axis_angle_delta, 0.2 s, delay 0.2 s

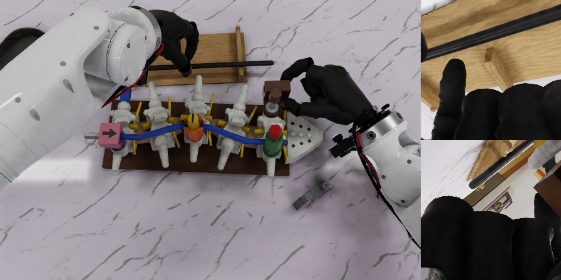R 472 -116 88, 3 99 -14, -100 3 -3, 17, tips -11 -129 205, -5 -150 197, -24 -125 103, -9 -127 94, 10 -120 89. L 545 54 61, -27 -51 -82, 94 3 -33, 24, tips -4 143 195, 1 168 188, -15 136 94, 0 135 82, 16 126 79. Camera 151 -2 700, 35 2 -93, 0 -100 -2

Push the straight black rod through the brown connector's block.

right position: 0.0 0.0 0.0; gripper: 0.0; thumb: 0.0 0.0 0.0; index: 0.0 0.0 0.0
left position: 1.4 -0.3 -2.7; rotation: 0.49 0.58 0.65 0.4; gripper: 2.3; thumb: 0.0 0.0 0.0; index: 0.0 0.0 0.0
